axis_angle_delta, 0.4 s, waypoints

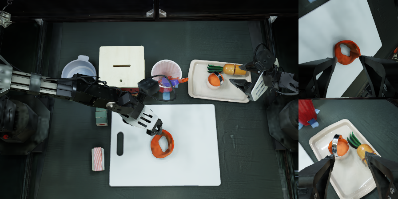R 148 -263 99, 48 65 -59, 78 -63 -5, 52. L -37 17 103, -15 -53 -83, -50 -68 53, 43. Camera -238 29 991, 32 0 -95, -1 -100 0

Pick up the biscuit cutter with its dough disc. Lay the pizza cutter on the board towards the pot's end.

right position: -4.0 1.2 0.1; rotation: 0.29 0.01 -0.96 7.7; gripper: 4.5
left position: 4.1 -0.1 3.2; rotation: -0.71 -0.67 -0.22 30.3; gripper: 4.3
